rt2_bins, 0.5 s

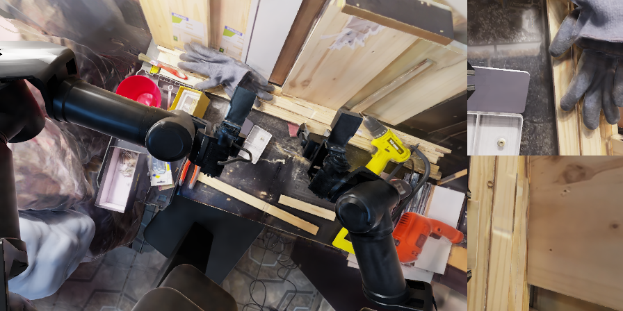R 503 -8 83, 56 22 -80, 37 -93 0, 64. L 343 179 102, 28 7 -96, 23 -97 0, 9. Camera 291 137 718, 1 0 -100, 61 -79 1

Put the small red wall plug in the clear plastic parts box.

0 128 128 128 128 128 128 127 157 88 104 132 114 122 255
